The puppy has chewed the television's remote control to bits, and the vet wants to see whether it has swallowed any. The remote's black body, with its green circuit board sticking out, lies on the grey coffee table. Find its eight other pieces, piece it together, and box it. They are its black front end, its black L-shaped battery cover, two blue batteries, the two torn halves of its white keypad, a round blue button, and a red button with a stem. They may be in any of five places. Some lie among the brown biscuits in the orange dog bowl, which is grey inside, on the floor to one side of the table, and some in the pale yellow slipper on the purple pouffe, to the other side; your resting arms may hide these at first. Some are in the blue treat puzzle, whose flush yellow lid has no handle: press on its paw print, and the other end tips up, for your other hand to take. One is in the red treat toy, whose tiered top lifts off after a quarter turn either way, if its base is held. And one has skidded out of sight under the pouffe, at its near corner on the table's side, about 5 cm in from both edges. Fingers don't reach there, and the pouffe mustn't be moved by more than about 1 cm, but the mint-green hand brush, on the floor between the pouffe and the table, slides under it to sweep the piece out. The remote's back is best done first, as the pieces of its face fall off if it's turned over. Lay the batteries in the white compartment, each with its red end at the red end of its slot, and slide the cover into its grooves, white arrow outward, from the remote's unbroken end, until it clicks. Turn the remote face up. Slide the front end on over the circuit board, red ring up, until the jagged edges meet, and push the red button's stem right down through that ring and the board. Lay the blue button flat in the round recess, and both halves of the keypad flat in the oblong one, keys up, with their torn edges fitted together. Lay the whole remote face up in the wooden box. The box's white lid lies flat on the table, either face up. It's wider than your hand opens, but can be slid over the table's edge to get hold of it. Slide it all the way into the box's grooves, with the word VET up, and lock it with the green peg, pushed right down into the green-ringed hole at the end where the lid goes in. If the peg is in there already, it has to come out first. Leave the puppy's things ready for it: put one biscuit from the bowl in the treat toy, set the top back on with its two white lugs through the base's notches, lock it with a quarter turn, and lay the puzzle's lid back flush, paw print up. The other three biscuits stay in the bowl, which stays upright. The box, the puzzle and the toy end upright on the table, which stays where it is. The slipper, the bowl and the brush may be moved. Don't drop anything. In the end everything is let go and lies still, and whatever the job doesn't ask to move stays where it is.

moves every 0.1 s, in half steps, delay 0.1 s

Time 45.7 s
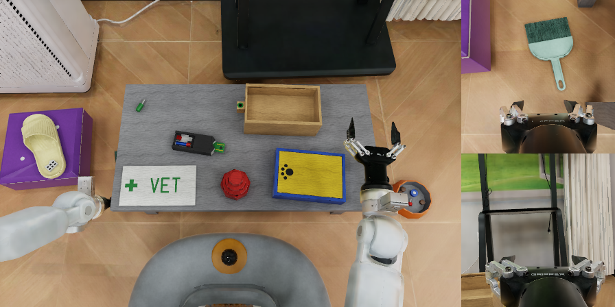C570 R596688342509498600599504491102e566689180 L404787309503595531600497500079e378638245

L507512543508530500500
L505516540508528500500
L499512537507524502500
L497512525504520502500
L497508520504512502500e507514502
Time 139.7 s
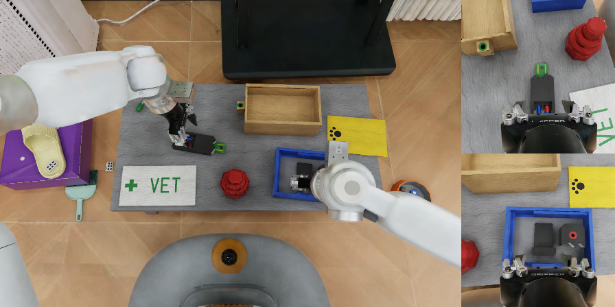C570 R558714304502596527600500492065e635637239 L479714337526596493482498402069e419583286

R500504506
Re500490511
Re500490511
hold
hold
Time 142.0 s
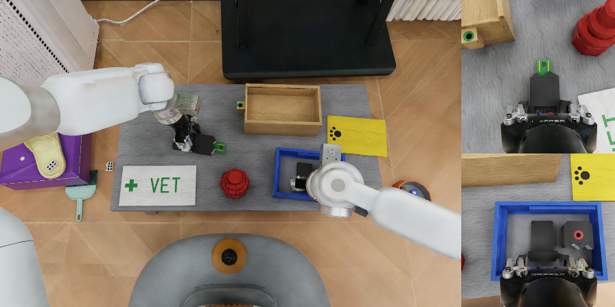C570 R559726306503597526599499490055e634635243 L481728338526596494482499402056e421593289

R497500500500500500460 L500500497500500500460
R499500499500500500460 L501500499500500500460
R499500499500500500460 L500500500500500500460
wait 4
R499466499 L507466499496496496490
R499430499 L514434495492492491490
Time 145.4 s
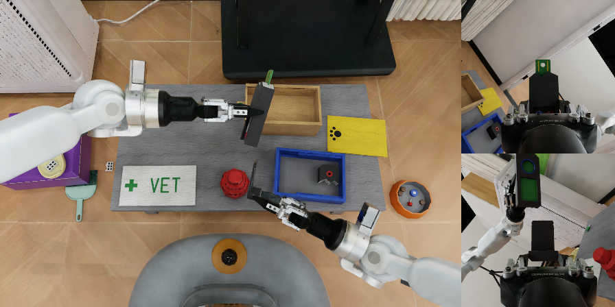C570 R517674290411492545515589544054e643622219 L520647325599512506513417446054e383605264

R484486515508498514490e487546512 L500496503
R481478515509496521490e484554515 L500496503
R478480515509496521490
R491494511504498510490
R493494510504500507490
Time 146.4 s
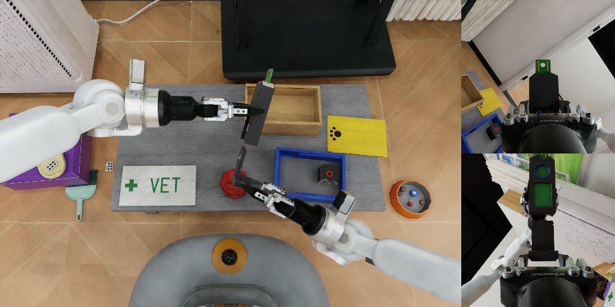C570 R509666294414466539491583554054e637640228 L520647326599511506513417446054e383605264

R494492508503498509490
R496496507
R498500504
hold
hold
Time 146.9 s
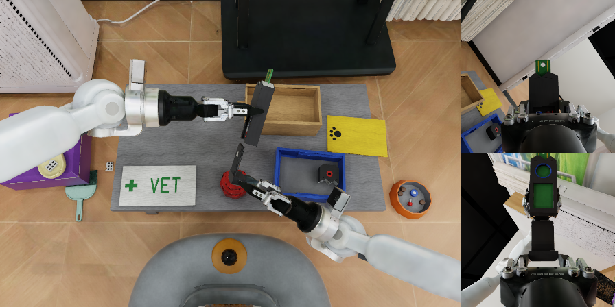C570 R508665295416461537487582555054e635643230 L520647326599511506513417446054e383605264

R503500503
R503498506499500501490
R505494511
R505492514
R505490514
R505492514
R505494511
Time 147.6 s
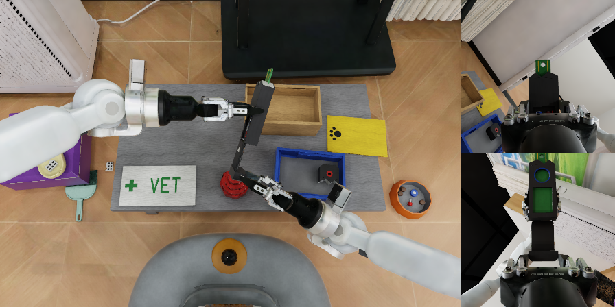C570 R508664298416461537486583555054e635643230 L520646326599511506513417446054e383605264

R507496510
R505496509 L500504497
R504496507 L500502497
R504496507 L500502497
R504496507 L500502497
hold
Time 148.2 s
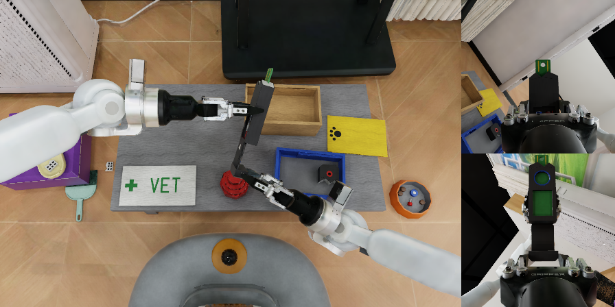C570 R509663299416461538486583555054e635643230 L520646326599511506513417446054e383605264

hold
hold
R505492514
R511482531
R508484526
R507486521
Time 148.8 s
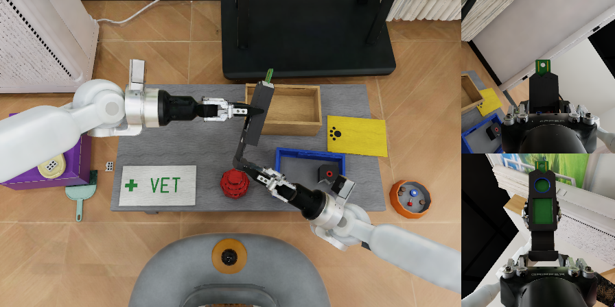C570 R510661302416461538486582555054e635642231 L520647326599511506513417446054e383605264

R507488521
R509484524
R505490514
R507490516
R507488521
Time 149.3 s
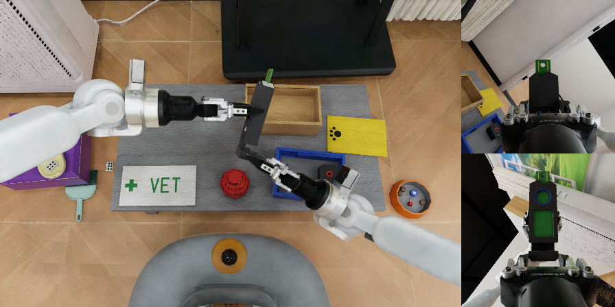C570 R512658307416461538486582555054e635641232 L520647326599511506513417446054e383605264

R507488521
R507490516
R504494510
R503496506
R503496506
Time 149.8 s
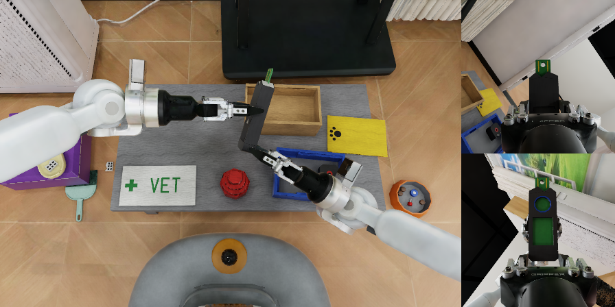C570 R513656310416461537486583555054e636640232 L520646326599511506513417446054e383605264

R503496506
R503496506
R503496506
R501498504
R501498504
R501498504
R501498504
hold
L500504497
L500504497
L500504497
L500504497500500500516
L500504497500500500516
L502504496499500501515
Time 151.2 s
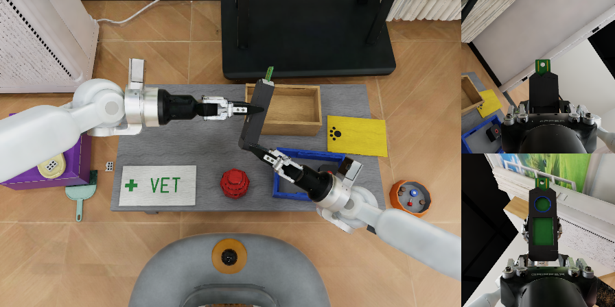C570 R513656311416461538486583555054e636640232 L520646326599511506513417445060e383605264

R495504489 L499500501500500500505
R496504490 L498498504
R497502491 L498500504
R497502494
R493514498497500489490 L470498501500498503500
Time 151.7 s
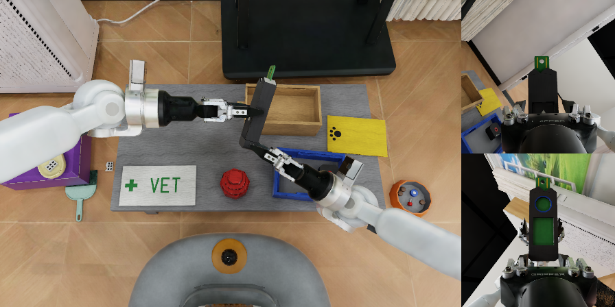C570 R513656311416461538487582555054e636640232 L520646325599511506512417446069e383605263

R490528504495500480490 L439498497
R491526508495500477490 L425494497498500504500
R497518508496500484490 L456494498
R494514506499500484490 L458508502496498510493
R491526508496500479490 L445526494491496517493
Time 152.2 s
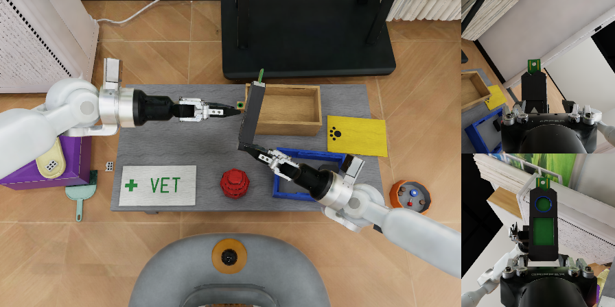C570 R511662312411476539500586552054e637636232 L508647325599515506516417447069e378603256

R491526508496500476490 L432532496490494521494
R494512506498500486490 L462518495494498514500
R493512504498500486490 L462516498494498514492
R493526507496500479490 L446528493491496520493
R491526508496500476490 L432532496490494521495
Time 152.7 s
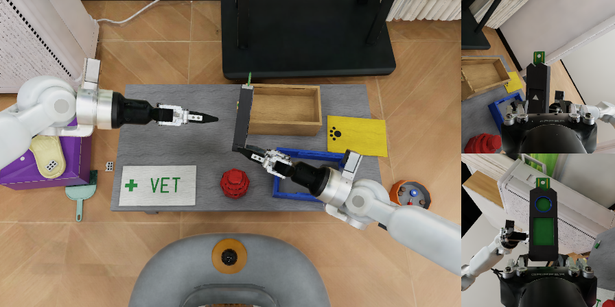C570 R509669314409493540515586548054e638633231 L495654324595531507531416455058e374600249

R494512506498500486490 L460518496493498513500e496472487
R494510506498500486490 L460520499494498514492e500468492
R494526508496500479490 L445528497491496520493
R491524508496500476490 L432534498490494524495
R493512507498500486490 L456522500494496514500e517432503
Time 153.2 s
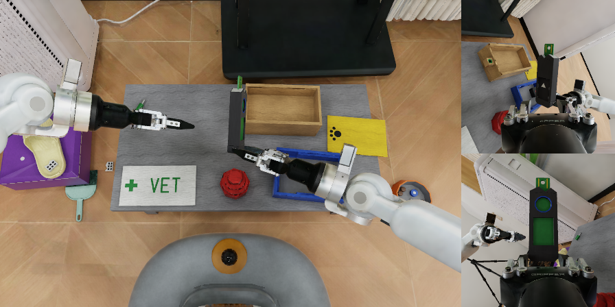C570 R508676316409512540531584545054e639631232 L481661322589546507545419463049e373593245

R491510505499500487490e499506501 L459522498494498514492
R491524508496500479490 L444536496491498520492
R487524507495500477490 L436540500492496521495
R490510507499500487490 L458526499497496514500
R490508507499500487490 L459528498497496514500e518462505
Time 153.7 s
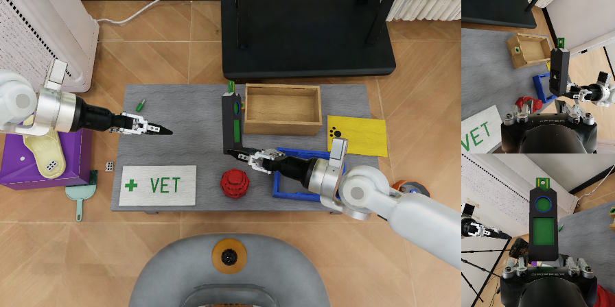C570 R506682317413529540545579541054e638631234 L469669322581559507558424469042e377580245

R493522510496500479490 L451538497497498517500e521460510
R487520510496500476490 L441546499495496521500
R488508508499500487490 L460528502497496511500
R489508505499498487490 L465528501498498510500
R491524508496500479490 L453542500500498514500e526468519
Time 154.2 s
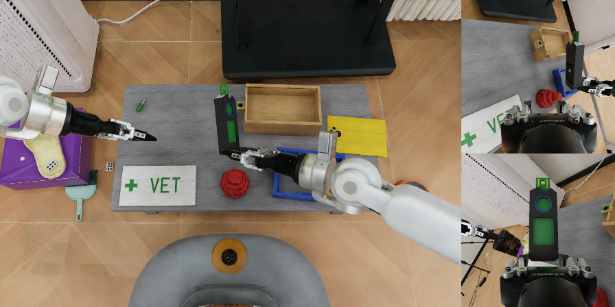C570 R504688319419544539558572539054e636632239 L458677321572569507568431473042e379574246

R487524510495500477490 L445554500500496517500e532462525
R487510504499500487490 L463532499498498513500
R490512507499500487490 L465534501500498511500
R491524508496500479490 L456544503502496514500e522482520
R487524510495500477490 L448558500502496517500e528482526
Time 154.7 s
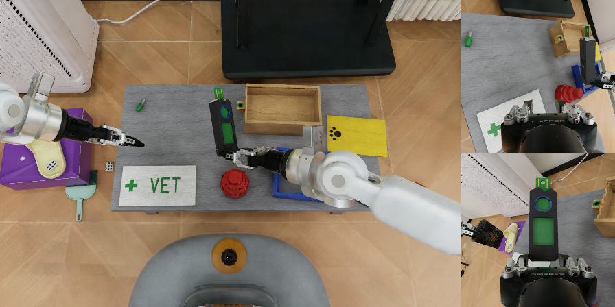C570 R503694320428559538570562536054e633634245 L448688322564576509576440474042e384570249

R490512510498500486490 L463540496500498511500
R493516510498500486490 L465540498501498510500
R494526511496500479490 L456550503504498513500e514500520
R488526511495500477490 L450558500502496514500e514504523
R490514510498500486490 L465540498500498511500
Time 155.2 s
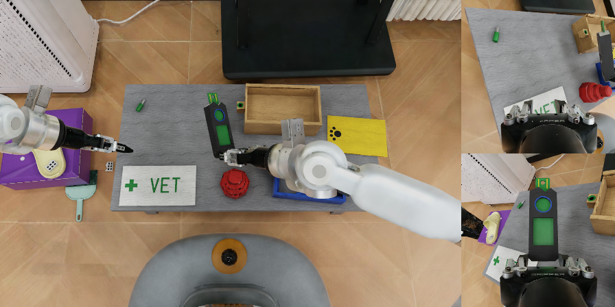C570 R501701322440572535580550533054e626636255 L437700322555583513582449475042e387568254

R493516510499500484490 L465538498500498511500
R496526510496500479490 L456548503502498514500
R488526511495500477490 L449558499502496514500
R493516513498500483490 L466540499501498510500
R491518511499500484490e466484543 L466540499501498510500
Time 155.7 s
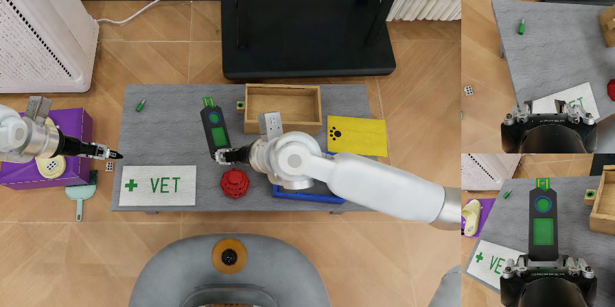C570 R499707323453582533587537532054e618638265 L427711322545588515588459476042e388572257

R494526511496502479490e459480550 L459550506505496511500e483530500
R493528513496500476490 L453560503505496514500e479538498
R495516513499500484490 L474540502504496507500
R497518511496500484490 L479538507506496506500
R495526513495500477490 L467550512508494509500
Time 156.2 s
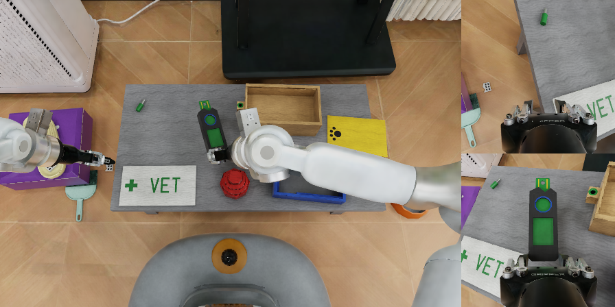C570 R497712325468590530592523530054e608636276 L417722323536591520592468478042e385578258

R488528514496500476490e435480551 L460562508510492510500
R493518510499500484490e457476536 L477542505507496507500e487532498
R500518514499502484490 L480544505506494506500e486536497
R500526514496502482490 L476552515511492506500
R493532513496500479490 L469566511513492507500
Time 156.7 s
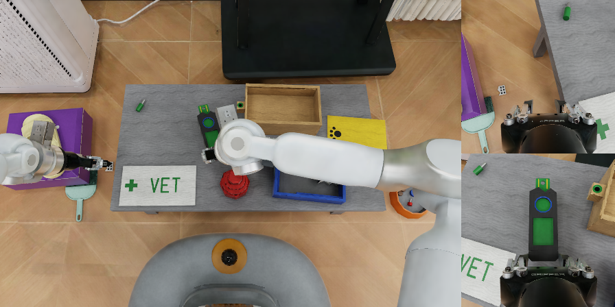C570 R496719326483595527595509529054e596633284 L410735326528591529595477481042e383586259

R497520511498500486490e454476527 L480546505508494506500
R498520507499500493490e474474519 L483546508510494504500
R507524513503502494490 L480554519515492505500
R504534507 L473568512515490505500
R501526501 L483548508510492504500e493550498
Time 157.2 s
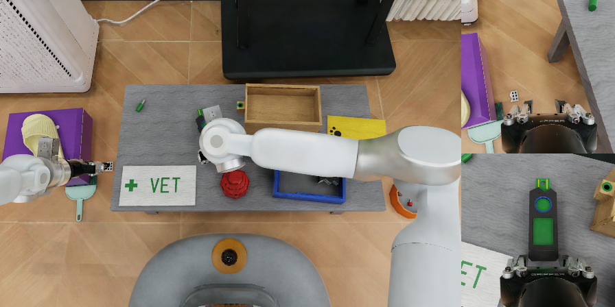C570 R495725328491596525596501529054e587631289 L403748329521588542598484485042e382597262

R503512500499500499514e490488507 L483550508510492504500e494552497
R503502503499500499513e491480508 L481556521517490503500
R504500504500500497512 L474570514515490505500
R504500504 L484550507510494504500
L484548512513494505500
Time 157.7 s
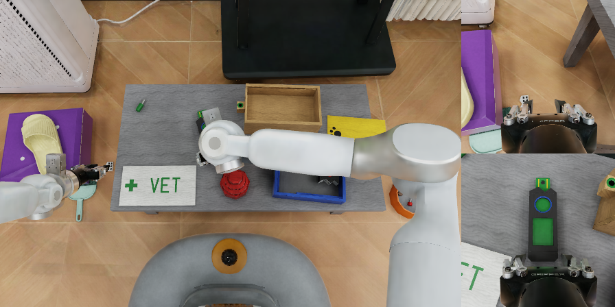C570 R495728328492597525596500530065e586630290 L398762332513583553599490491042e383612263

L480556519515490505500
L478568512514490506500
Re497484506 L484550510510494504500e510564493
Re496482507 L487542510508494503500e509556489
L483534514511492503500
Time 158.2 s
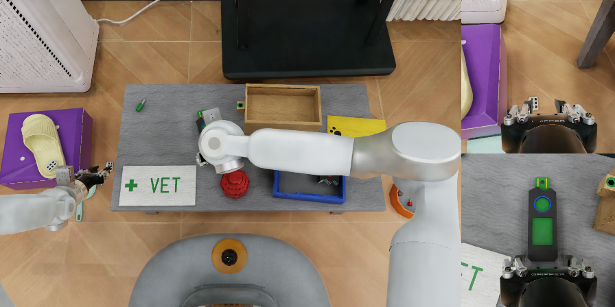C570 R495728328493597525596500529066e585629290 L393775335506577563600495497042e387627264

L490534510508496503500
L494528508507496502500
L494522508507496502500
L497518506
L498516507504498502500
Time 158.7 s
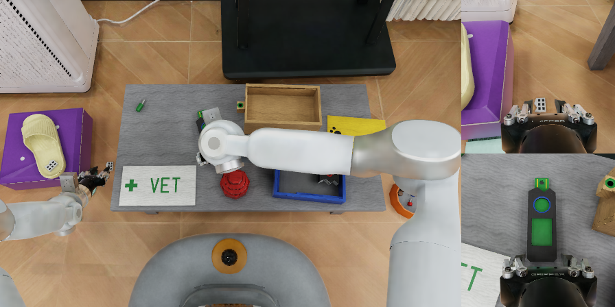C570 R495728328493597525596500529066e585628290 L390782337502573569600497501042e390637263

L498512510e502526487
Re496486504 L501516504503498500500e500526483
Re496486504 L491512505506496500500
L494510503
L503506503
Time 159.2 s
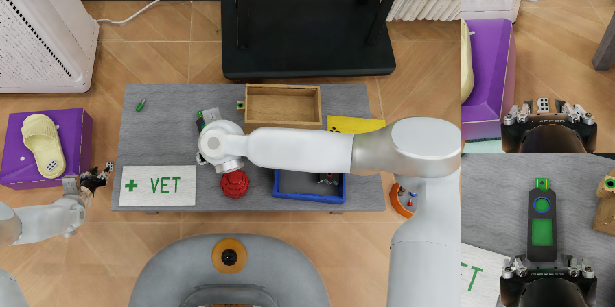C570 R495728328493597525596500529066e585626291 L388785338500570571600498502042e390643261

L507500504
L504498504
L506500503
L506500503
L504500502
hold
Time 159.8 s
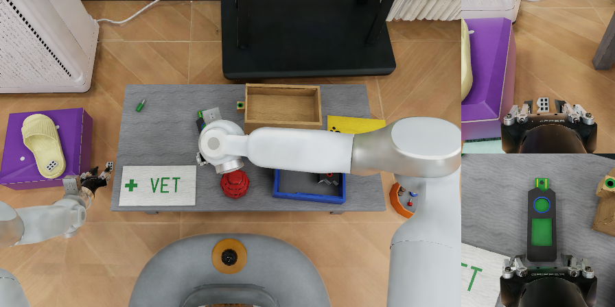C570 R495728328493597525596500529066e585625291 L389785338500570571600498502042e391644261

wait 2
R502470496
R504442493
R516432496511502500500
R530440496521504499500
R540460492521504499500
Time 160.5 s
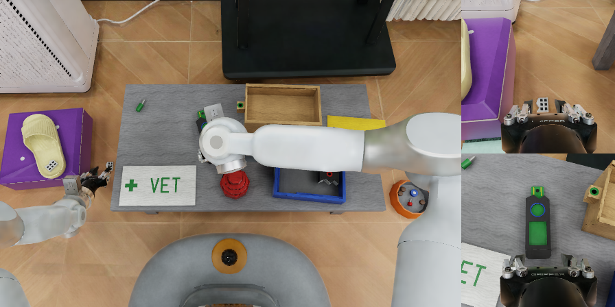C570 R498718328494595530596498527066e588621290 L389785338500570571600498502042e391644261

R545472498518504499500
R559484510520506498500
R567488519523508498500
R554496510516506499500
R552500511516506499500
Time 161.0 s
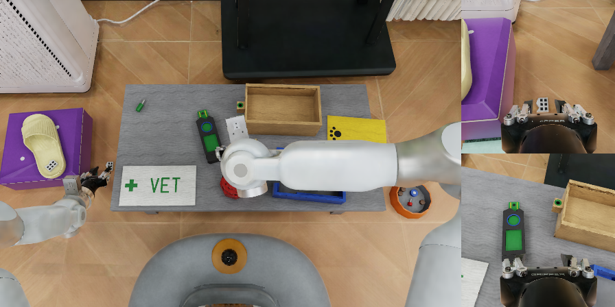C570 R511712331497588548598492520066e599618286 L389785338500570571600498502042e391644261

R560500520518506499500e537490478
R565504516514506498500e539490477
R569500514514508498500
R572500512516508499500
R548504501507506499500
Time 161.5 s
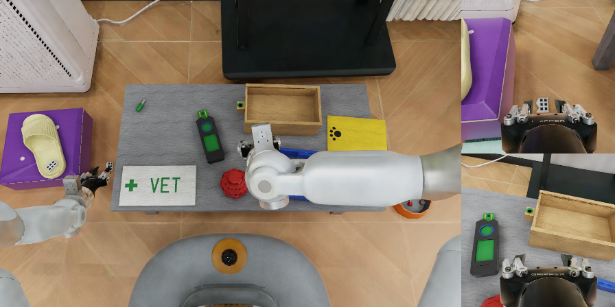C570 R526710336501579561599489513066e608617280 L389785338500570571600498502042e391644261

R547506488504506499500
R560500487507508499500
R550506486503506497500
R544504477500506500500
R556500472500506500500
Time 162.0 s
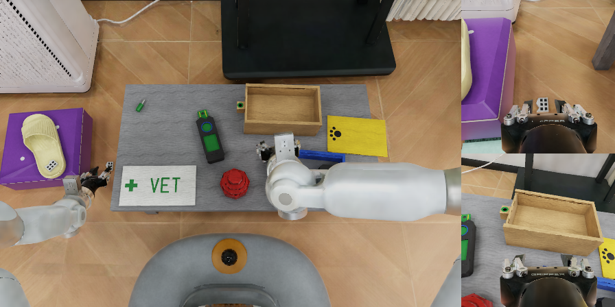C570 R538711335506576565599487506066e616617274 L389785338500570571600498502042e391644261

R550504474500506497500
R545502469499506499500
R551500457497508500500
R559500452496508498500
R556500455496508498500
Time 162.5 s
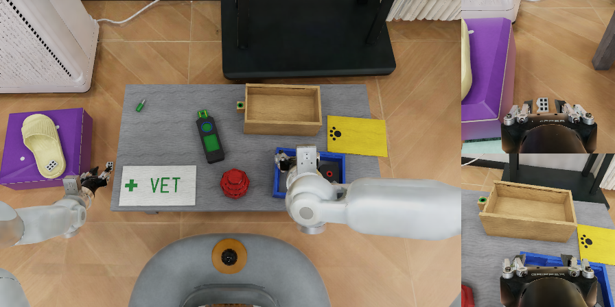C570 R552711327510576564599486500066e625615265 L389785338500570571600498502042e391644261

R558502453494508500500
R556504455494508500500
R535502473
R529504478496504498500
R533506477496504498500
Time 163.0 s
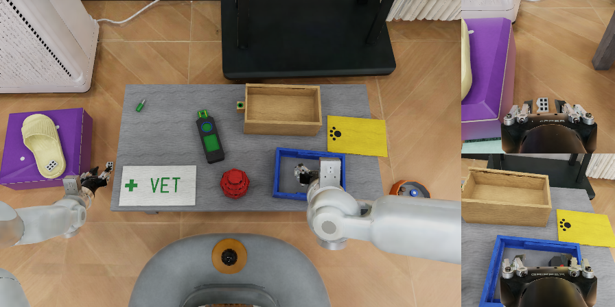C570 R564712318515579560599486494066e633614254 L389785338500570571600498502042e391644261

R536508477494504500500
R520504486
R517506492496504498500
R517512492
R518512496496502498500
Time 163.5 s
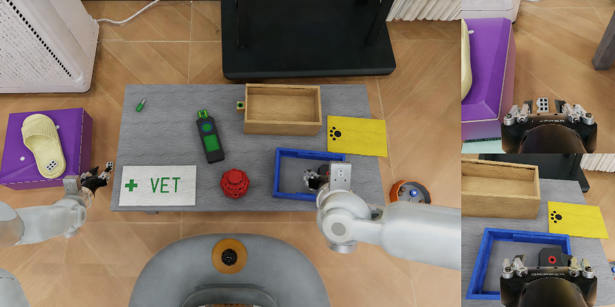C570 R570714314517581556599485492066e635613249 L389785338500570571600498502042e391644261

R517512495
R516510496496502498500
R516510496
R516510496497504497500
R516510496
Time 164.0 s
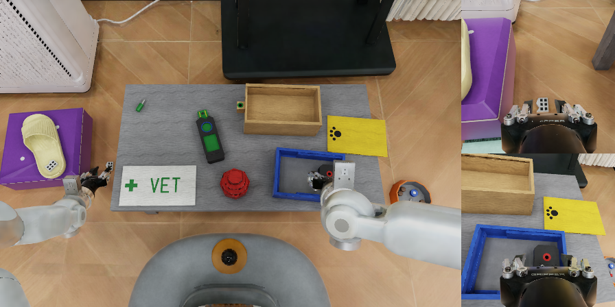C570 R573716313518582554598484491066e636612248 L389785338500570571600498502042e391644261

R507506496
R503504497
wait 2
R503514503
R506524506
R504520504
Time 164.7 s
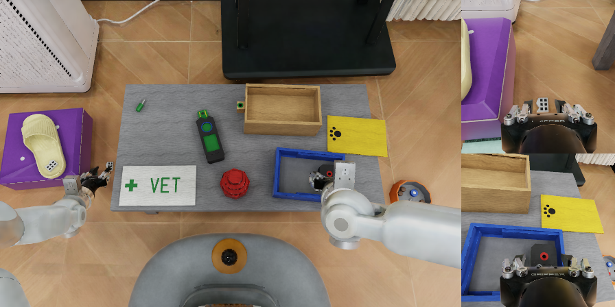C570 R574718314519582553598483490066e636613248 L389785338500570571600498502042e391644261

R503518503499502501500
R501518504
R504518504
R503512503
R500506500
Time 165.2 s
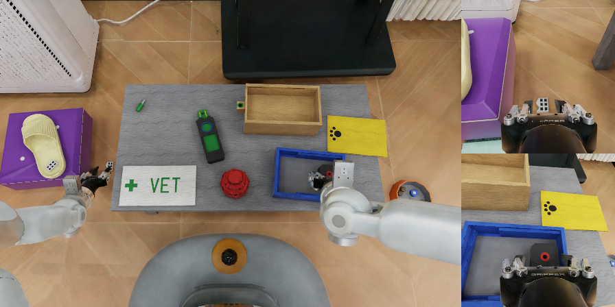C570 R575723315519583553598484489066e635614250 L389785338500570571600498502042e391644261

hold
R500508500
R500514500
R501512499
R499506499504498507500
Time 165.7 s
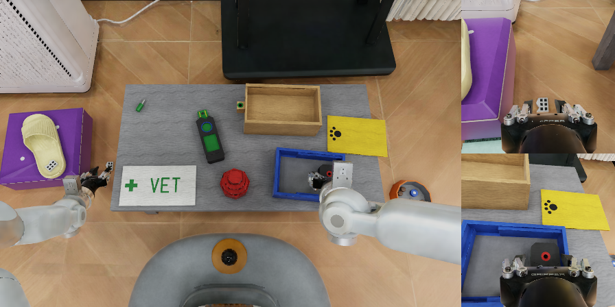C570 R575724315519583553598484489066e635615250 L389785338500570571600498502042e391644261

R494504500508498514500
R499504493511500517500
R497502491514500520500
R500504489507500513460
R504504490500502503460
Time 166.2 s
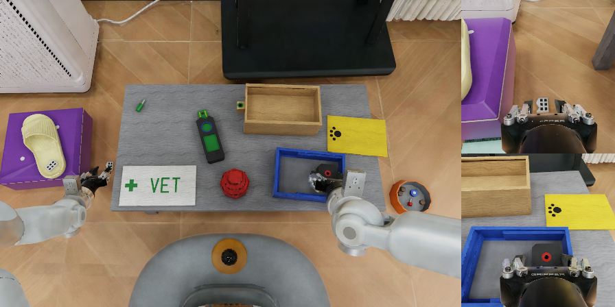C570 R574724316508579561599498489061e638615242 L389785338500570571600498502042e391644261

R499500496499500501460
R497500497499500501460
R497500497500500500460
R499500499500500500460
hold
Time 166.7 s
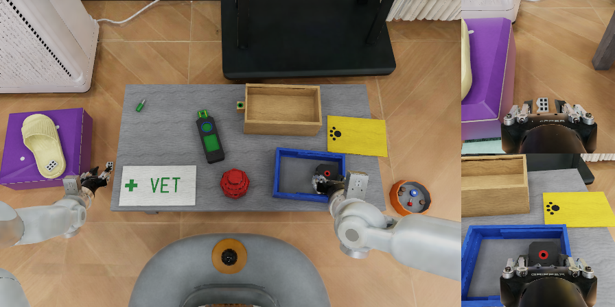C570 R574725315508579561599499489054e639615241 L389785338500570571600498502042e391644261

hold
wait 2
R500466500
R499432501
R470424526508496500490
R445438544517494500490
